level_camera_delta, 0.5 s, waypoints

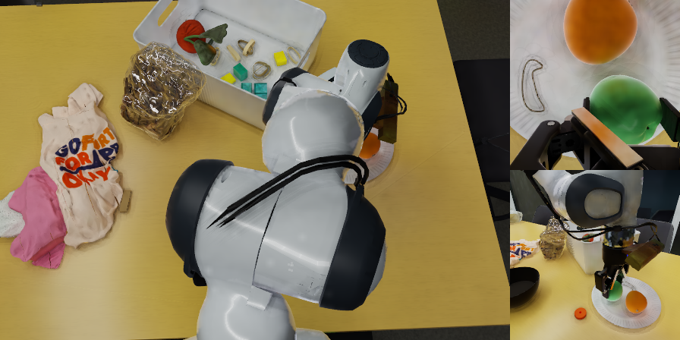R 187 964 479, 0 100 -1, -16 -1 -99, 67. Camera 1014, 0 92 40, 100 0 0

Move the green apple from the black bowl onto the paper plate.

R499506504501500500460
